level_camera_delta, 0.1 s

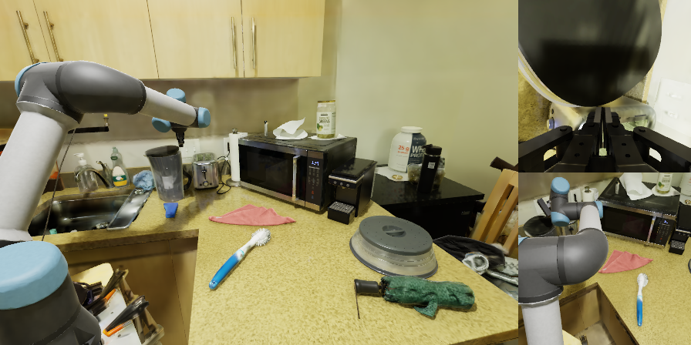R -404 255 1190, -21 82 53, -30 -57 76, 1. Camera 542, -1 33 94, 100 2 0

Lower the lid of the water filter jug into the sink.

R497501498500500500499
